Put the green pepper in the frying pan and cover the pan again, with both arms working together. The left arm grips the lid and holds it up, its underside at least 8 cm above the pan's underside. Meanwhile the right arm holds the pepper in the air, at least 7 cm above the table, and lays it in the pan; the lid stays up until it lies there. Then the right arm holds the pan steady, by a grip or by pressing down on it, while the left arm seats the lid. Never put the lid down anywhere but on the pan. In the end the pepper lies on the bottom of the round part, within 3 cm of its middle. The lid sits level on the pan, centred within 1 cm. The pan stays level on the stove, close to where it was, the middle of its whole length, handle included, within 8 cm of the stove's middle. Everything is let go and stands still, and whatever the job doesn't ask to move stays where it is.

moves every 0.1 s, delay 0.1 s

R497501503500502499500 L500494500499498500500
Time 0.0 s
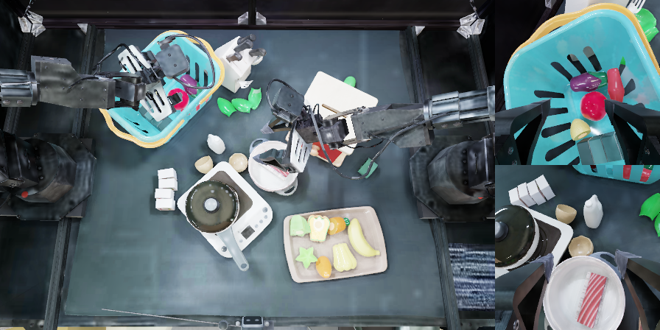C574 R503668305422562506525523594062 L455670343530578555448465578062

R496502506500504497500 L500488500497495500500
R488501515500509495500 L501476498494489498500
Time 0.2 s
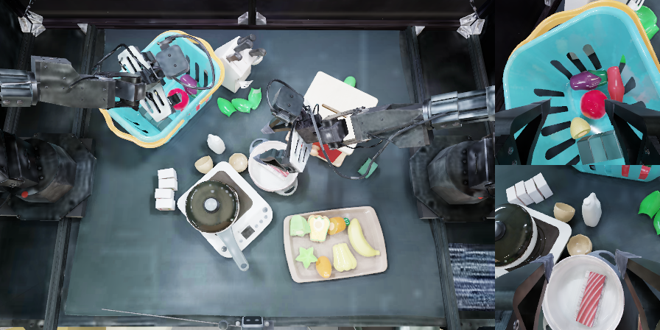C574 R503669306423564508528522594062 L454671342527580554447465577062

R483500520500513493500 L504465496492484496500
R481500523500516492494 L505468486491481495500
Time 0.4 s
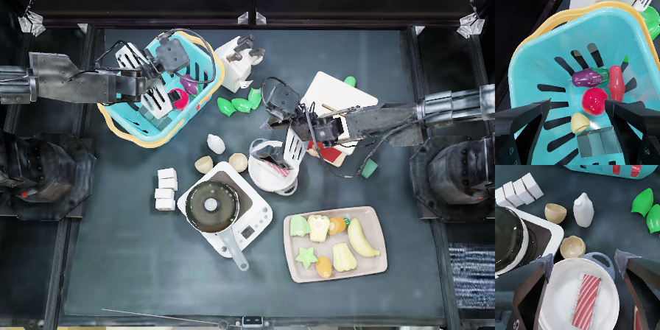C574 R501670310428568514536520591062 L453666342522582553439469573062

R481499523500517492494 L507476477490481495500
R482499520500517492493 L509484469489481495500
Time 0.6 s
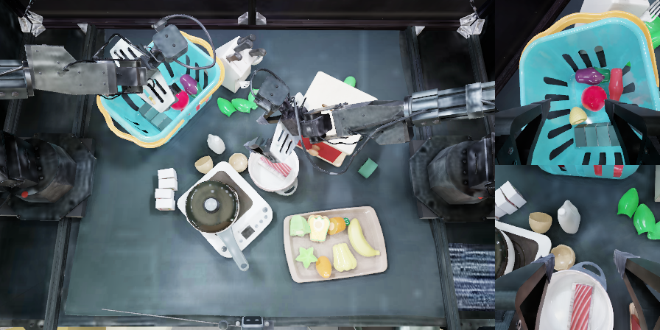C574 R498671315434572521547517587057 L453663339517585551430474567062

R483498519500518492500 L509490465489481496500
R486497516500518492495 L509495464489481497495
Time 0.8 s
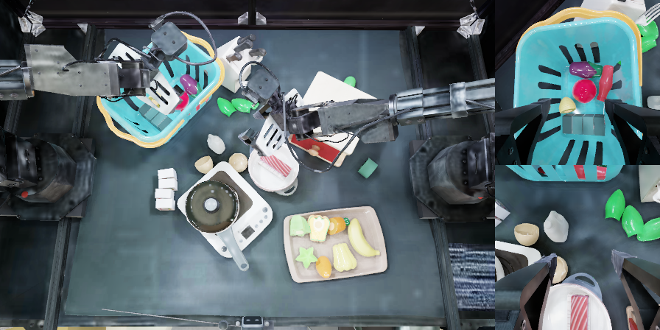C574 R496672319441575529557514581053 L454661334513587547421480559062

R488497514500517492500 L509496463489482497495
R490497512499517492495 L508496463489482497500
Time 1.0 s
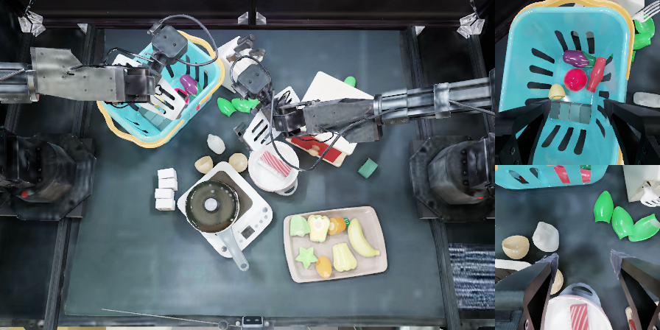C574 R494673322449579535567510574051 L455662328509590542415485550058

R491496510499517492500 L508496463489481497500
R492494508500517493495 L508496463489481497500
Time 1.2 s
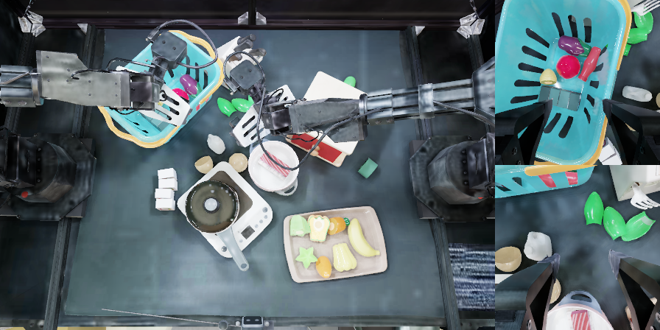C574 R493674324458582540575506566048 L456662322505593537409489539058

R494494506500517493500 L507496462489481497500
R494493502500513496500 L507496462489482497495
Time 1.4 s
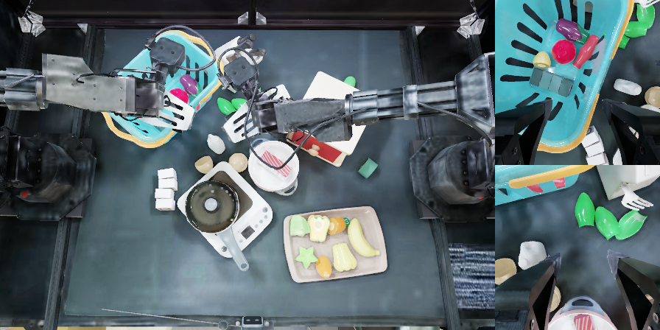C574 R493674326468584544582501558045 L457662316502595531404493528058

R495492500500509498500 L507496462489482498495
R496492498500504500500 L507497462489481498500
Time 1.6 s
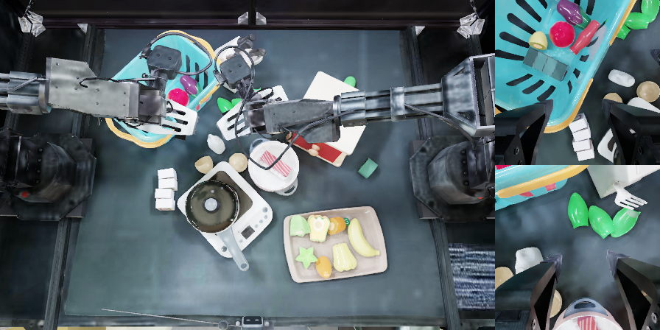C574 R493675327473585545585499552045 L457662310500597525401496517053

R496492497 L507496462489481497500
R495491498 L507496463489482497500
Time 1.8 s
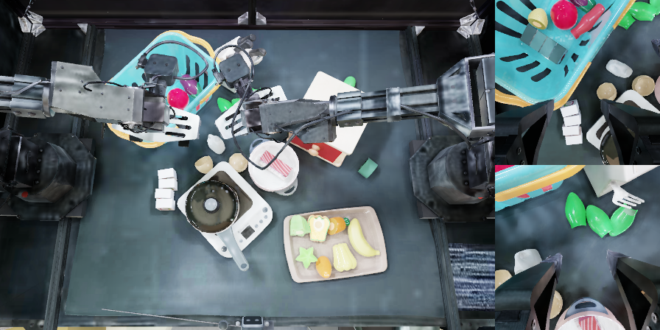C574 R493675327474585545586498551045 L458662304499598519400498504053

R494490498 L507496467490484497500
R495491497 L505497473492489498500
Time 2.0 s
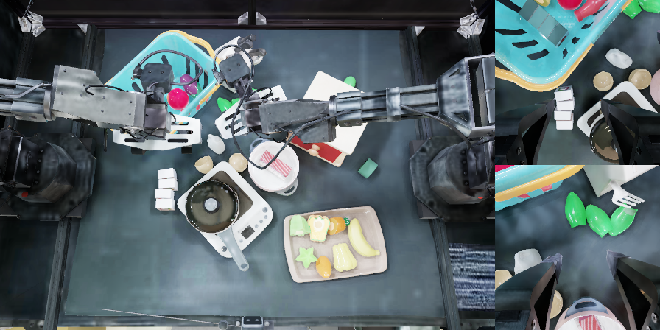C574 R492674327474585545586499551045 L459662299499599513400499493053

R496493499 L505496477494491498495
R497494498 L505496480494492498495
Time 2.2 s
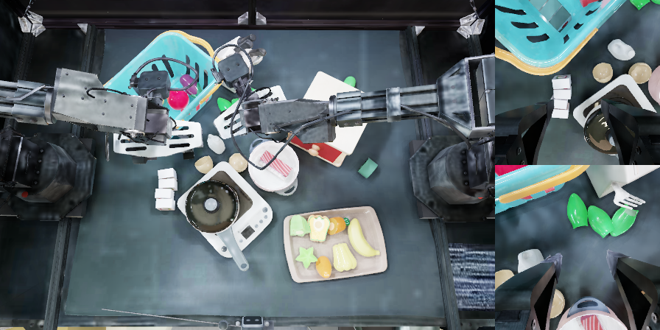C574 R492674326474585545586499551045 L460663294499600509401500485050

R498495500 L505496482495493498500
R499497500 L505496485496494498500
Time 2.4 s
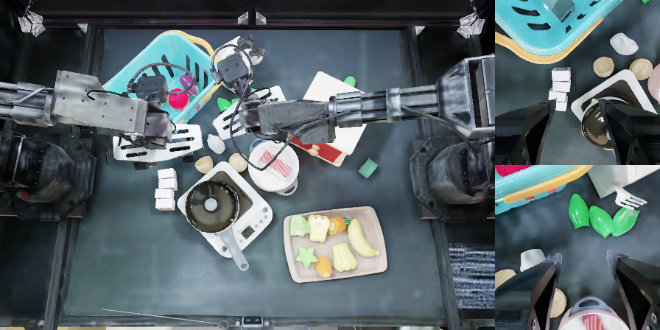C574 R492673326473585546586499551045 L460663293499600506402500482048

L504496486496495498500
L504496488497496498500
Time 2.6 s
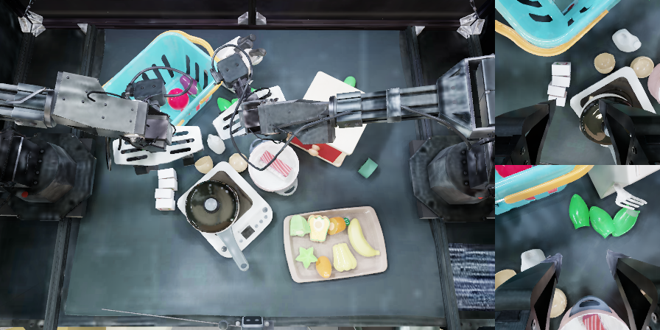C574 R492673326473585546586499551045 L460663291499600504402500478048

R500497500 L504496489497497499500
R500498500 L504496488497496499500
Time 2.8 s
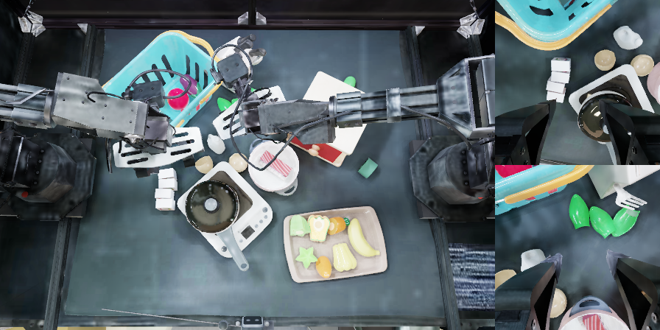C574 R492673326473585546586499551045 L460663290499600503403500476048

L504496488497496499500
L504495490498498498500
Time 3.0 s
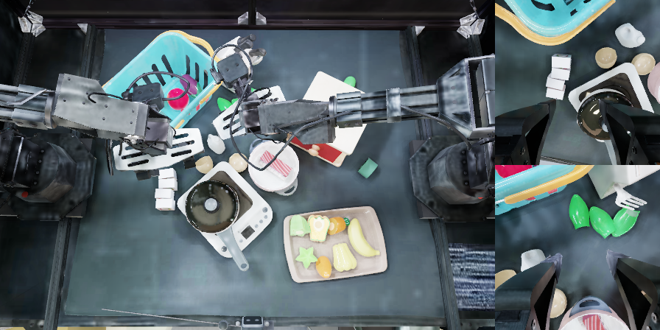C574 R492673326473585546586499551045 L461663289499600502404500473048

L503496493
L503495494
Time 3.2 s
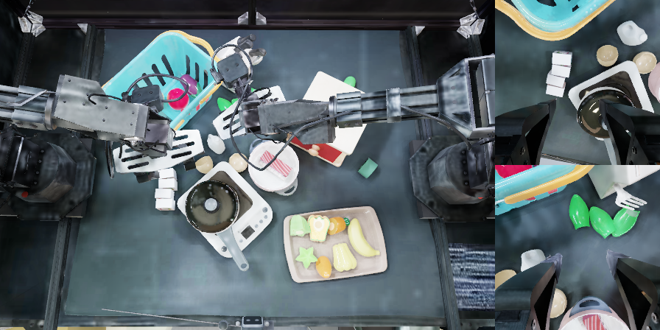C574 R492673326473585546586500551045 L461663288500600501404500473048

L503495495
L503495495
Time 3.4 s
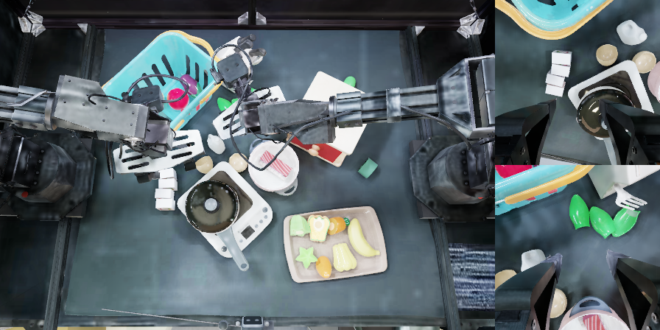C574 R492673326473585546586500551045 L461663288500600501404500473048

L502496495
L502496496
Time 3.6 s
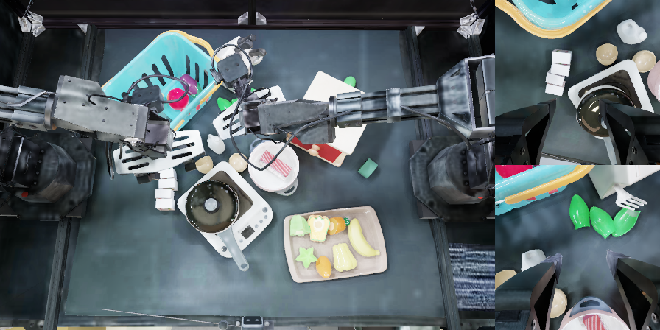C574 R491673326473585546586500551045 L461663287500600501404500473048

L501497498
L501498499
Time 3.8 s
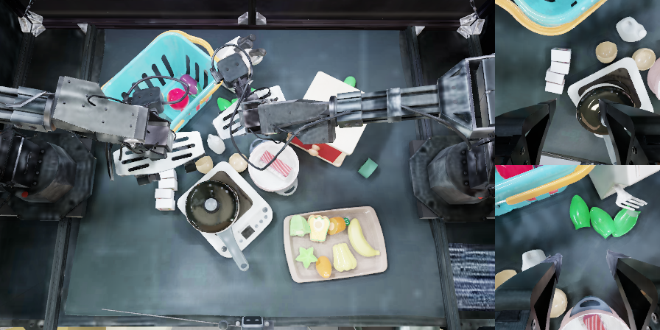C574 R491673326473585546586500551045 L461662287500600501404500473048

L501498500
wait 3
R499504502 L504500497
R497510505 L508502494
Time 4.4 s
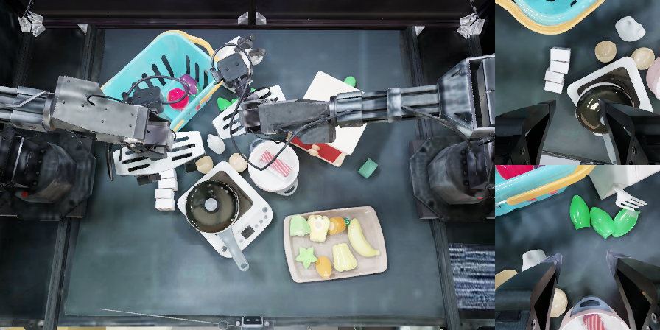C574 R491673326472585546586500552045 L462661286501600500404501473048

R494522510 L517507487
R492533516 L525512481
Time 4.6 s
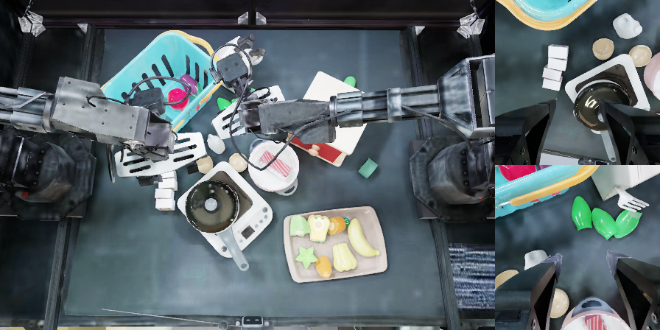C574 R490673326471584545585501552045 L464662285502600500404502472048

R491541520 L529515478
R492540522 L530514477
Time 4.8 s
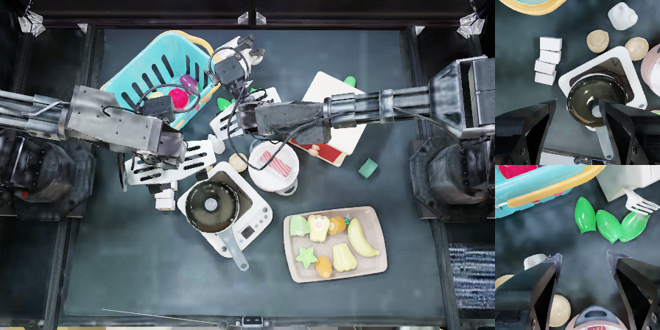C574 R488679328471584545585501553045 L470664281502600500404502472048

R494530518 L521511484
R496528516 L517513487
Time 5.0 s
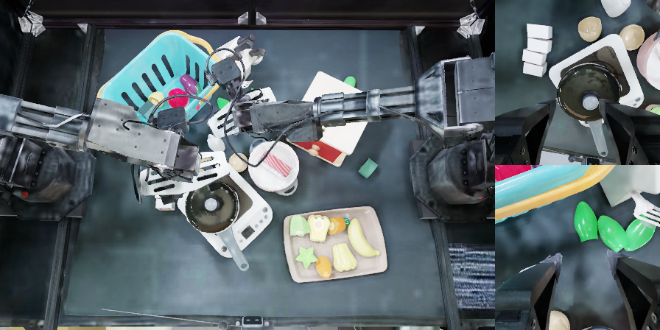C574 R487684331471584545585501552045 L474665278501600500404502473048

R496527516 L516514490
R497525516 L513514491
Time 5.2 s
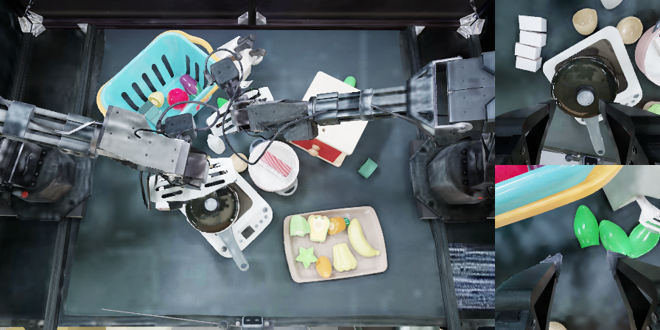C574 R486687332471584545585501553045 L477667276501600500404501473048

R499523514 L508514494
R500520512 L504515497
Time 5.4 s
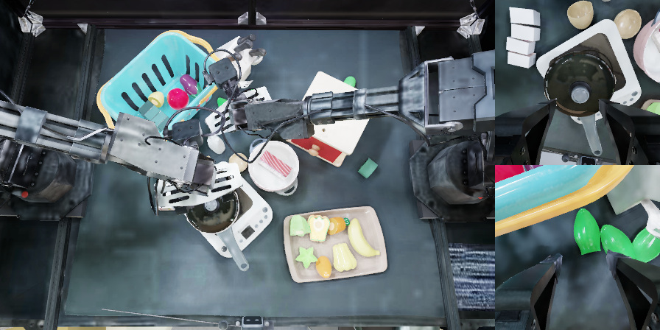C574 R485689334471584545585501552045 L479669275501600500404501473048

R501519511 L502515499
R501517509 L500512500
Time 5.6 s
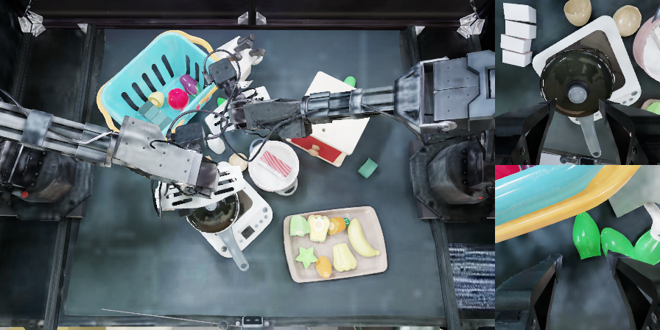C574 R485691335471584545585501553045 L480671274502600500404502473048

R502516509 L498512501
R502517508 L496514501
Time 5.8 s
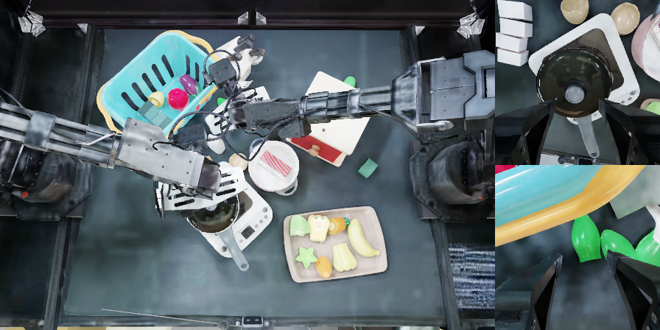C574 R485692336471584546585501552045 L480672274503600500404503473048

R502518507 L496516501
R502517506 L495514501
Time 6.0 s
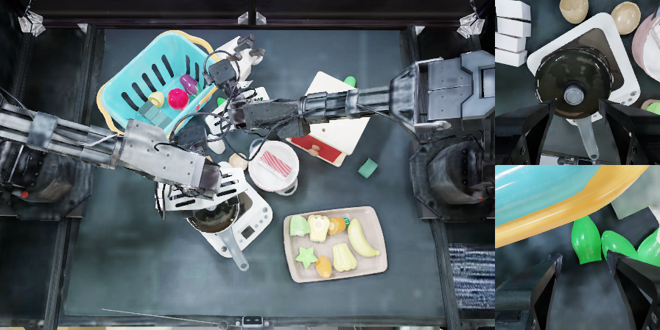C574 R484693336471584546585501552045 L481673274503600500404503473048

R503515506 L496513501
R503514506 L496510501
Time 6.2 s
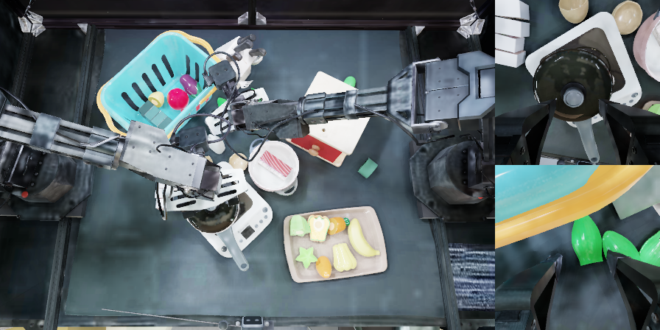C574 R484694336471584546585501553045 L481674274503600500404503473048

R503511506 L495508502
R504511506 L495507501
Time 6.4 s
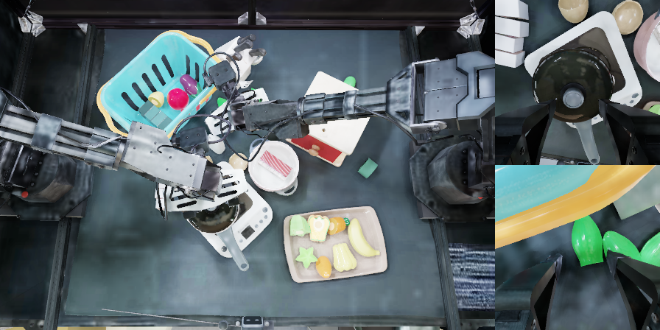C574 R484694336471584546585501553045 L481674274503600500404503473048

R503510506 L495507502
R504512506 L495506501
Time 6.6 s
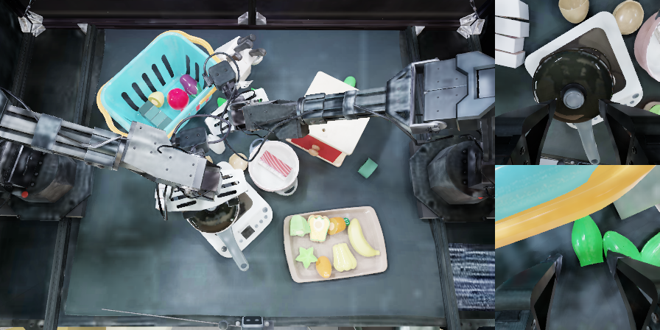C574 R484695336471584546585501552045 L481674274503600500404503473048

R502507505 L495507502
R502506503 L496505501
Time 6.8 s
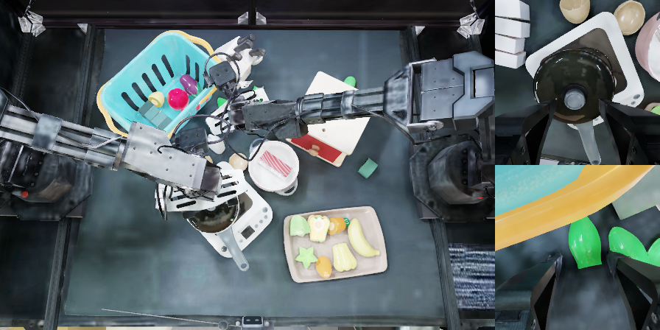C574 R484696337472584546585501552045 L480675274502600500404502473048

R502504502 L498504501
R502504502 L499502501
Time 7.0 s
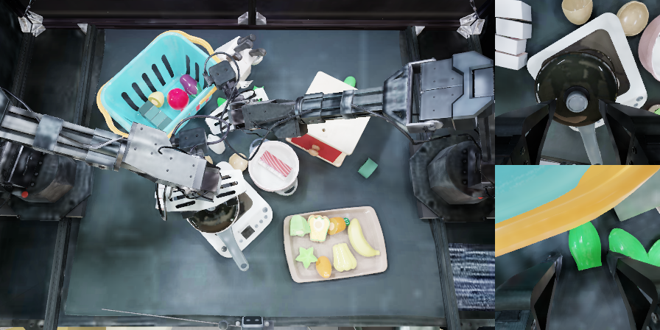C574 R484696337471584546585501552045 L479676274501600500404501473048

R502504501
R503505501
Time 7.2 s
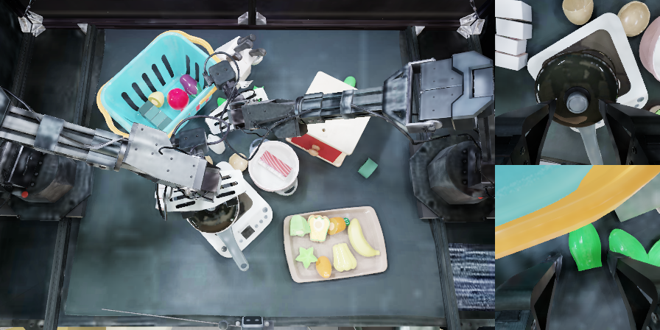C574 R484696337471584546586501552044 L479676274501600500404501473048

R503504501
R503505501
R503505500
R503504501
R502503501 L500501500
R502503500 L500502500
R502503499500500499465 L500502500500500500461
R501503499500500499465 L500501500500500500461
